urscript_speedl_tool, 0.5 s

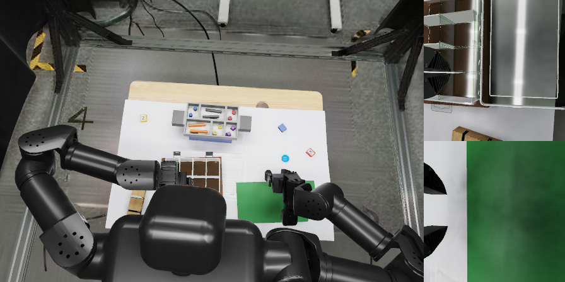R 251 1216 289, -5 87 50, -100 -2 -5, 42. L -101 1151 242, 1 98 18, -100 1 1, 0. Camera 1252, 1 95 32, 100 -1 0

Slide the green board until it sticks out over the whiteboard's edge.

speedl(in_tool([0.006, -0.024, -0.004, 0.04, 0.01, 0.02]), a=5) # right
rq_move(143) # right
speedl(in_tool([0.000, 0.000, 0.000, 0.00, 0.00, 0.00]), a=5) # left
rq_move(255) # left
